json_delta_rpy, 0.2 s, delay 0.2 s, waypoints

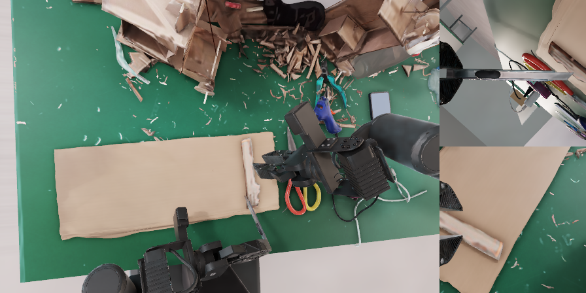R 250 -71 95, -2 27 -96, 56 -80 -24, 30. L 54 -57 114, 6 -99 -16, 65 -9 75, 12. Camera 282 200 695, 1 -26 -97, -1 -97 26

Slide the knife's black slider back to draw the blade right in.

{"right": {"position": {"x": 4.5, "y": 14.9, "z": 11.1}, "rotation": {"roll": -4.0, "pitch": 3.1, "yaw": -15.1}}, "left": {"position": {"x": 77.6, "y": 9.7, "z": 2.8}, "rotation": {"roll": 1.4, "pitch": -19.7, "yaw": -2.8}, "grip": 0.00}}
